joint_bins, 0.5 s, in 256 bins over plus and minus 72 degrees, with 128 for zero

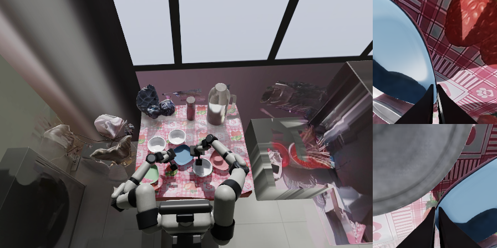R joints -44 24 -52 -69 -70 -56 -38, 473 -49 34, 4 28 -96, -6 96 28, 4. L joints -11 42 -29 -111 -69 -28 -56, 467 106 33, 36 -25 -90, -38 84 -38, 4. Camera -146 -22 1347, 56 1 -83, -1 -100 -3

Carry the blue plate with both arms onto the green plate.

124 136 124 116 141 131 121 0 128 133 129 118 135 131 121 0
